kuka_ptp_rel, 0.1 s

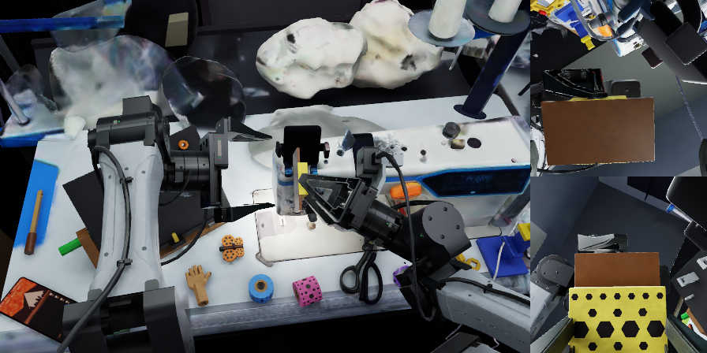R joints 24 61 19 60 -33 77, 256 2 295, 51 82 26, 46 -1 -89, 54. L joints 3 88 85 -82 73 -64, 278 64 305, 7 -96 -29, 87 -8 49, 98. Camera -95 109 820, 58 -7 -81, -13 -99 0

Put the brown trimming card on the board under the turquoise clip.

R: GRIP(41.5)
L: PTP_REL {A1 0.09, A2 -0.06, A3 0.15, A4 0.64, A5 -0.29, A6 -0.60}
L: GRIP(94.1)
